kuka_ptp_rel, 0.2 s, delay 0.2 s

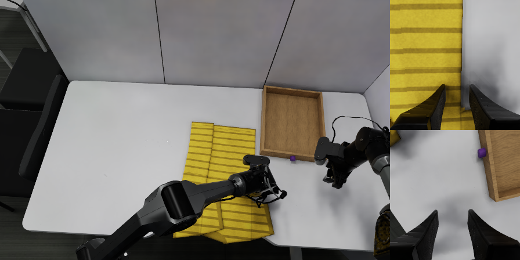R joints -7 95 -65 4 64 -80, 301 -335 126, 1 9 -100, 94 -35 -2, 41. L joints -62 137 -108 10 58 -61, 265 -120 17, 16 -5 -99, -9 -100 3, 33. Camera -50 50 960, 49 3 -87, 7 -100 0

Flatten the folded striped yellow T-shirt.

R: GRIP(41.9)
L: PTP_REL {A1 0.07, A2 -0.02, A3 -0.29, A4 -0.45, A5 0.27, A6 0.31}
L: GRIP(0.0)
